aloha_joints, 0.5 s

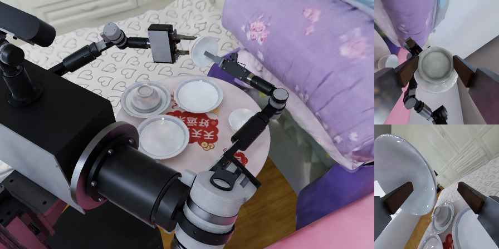R joints 143 -98 -66 -45 71 93 -40, 642 -113 233, 12 99 7, 69 -3 -73, 74. L joints -122 -98 126 -82 -84 35 -36, 632 -43 261, 29 -95 14, 9 17 98, 52. Camera -252 -548 1059, 54 32 -78, 52 -85 0
[-2.127, -1.704, 2.203, -1.439, -1.472, 0.606, -0.623, 0.71, 2.488, -1.703, -1.158, -0.779, 1.240, 1.629, -0.692, 1.00]

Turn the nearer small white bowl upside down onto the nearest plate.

[-2.127, -1.704, 2.203, -1.439, -1.472, 0.606, -0.623, 0.15, 2.571, -1.506, -1.448, -0.885, 1.189, 1.768, -0.364, 1.00]
